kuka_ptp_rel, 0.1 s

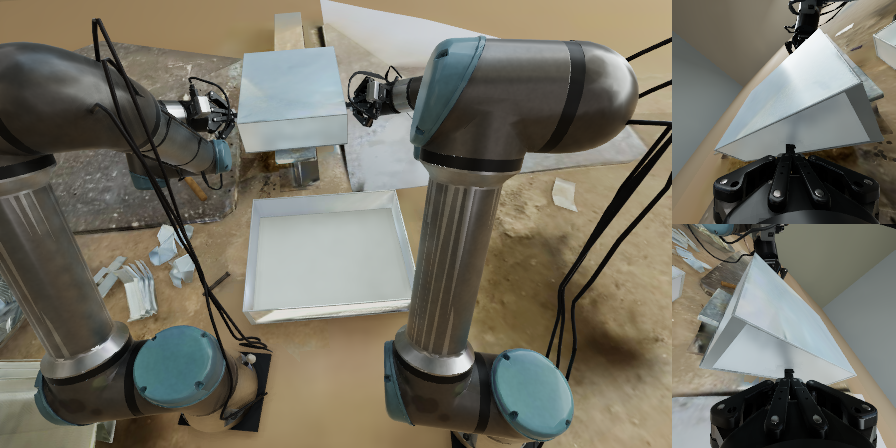R joints 86 -56 103 -176 -38 87, 705 44 177, 44 76 -48, 75 -1 66, 0. L joints 101 -60 114 -192 -133 -100, 653 338 173, 67 -56 -48, -70 -27 -66, 0. Camera -111 -8 766, 58 7 -81, 8 -100 -3

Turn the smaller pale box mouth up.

R: PTP_REL {A1 -0.09, A2 -1.48, A3 0.75, A4 0.63, A5 0.04, A6 -0.05}
R: GRIP(0.1)
L: PTP_REL {A1 -0.02, A2 -1.63, A3 0.71, A4 0.77, A5 0.05, A6 -0.04}
L: GRIP(0.5)
